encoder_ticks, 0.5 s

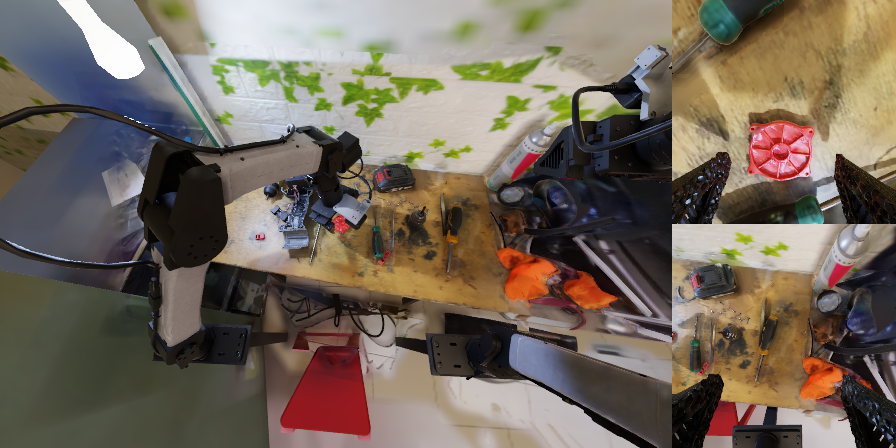R joints -14 78 98 -85 -6 -12, 273 -360 297, 44 0 -90, -3 -100 -1, 94. L joints -39 130 104 -63 14 85, 317 3 28, -14 -19 -97, -82 57 0, 81. Camera 34 -15 561, 45 5 -89, 4 -100 -3
1883,2931,3158,1085,1984,1914,94,1602,3527,3231,1334,2203,3016,81

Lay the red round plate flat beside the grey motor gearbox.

1883,2931,3158,1085,1984,1914,94,1606,3548,3240,1341,2220,3026,82
